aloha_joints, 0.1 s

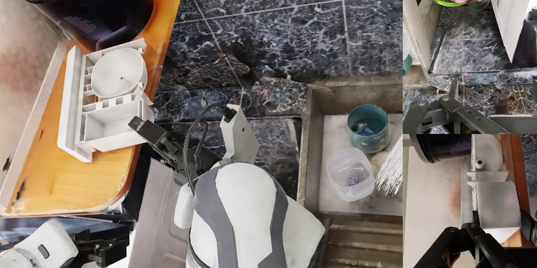R joints 11 -34 24 -148 137 137 141, 410 169 708, 50 86 4, -1 6 -100, 52. L joints 2 -89 10 -167 9 105 3, 241 274 589, 46 1 -89, 1 100 2, 88. Camera 165 -197 1218, 39 41 -83, 17 -91 -37
[0.026, -1.558, 0.173, -2.909, 0.160, 1.836, 0.060, 0.99, 0.191, -0.601, 0.411, -2.575, 2.399, 2.386, 2.463, 0.58]

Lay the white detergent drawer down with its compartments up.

[0.026, -1.558, 0.173, -2.909, 0.160, 1.836, 0.060, 1.00, 0.206, -0.584, 0.399, -2.564, 2.398, 2.389, 2.456, 0.12]
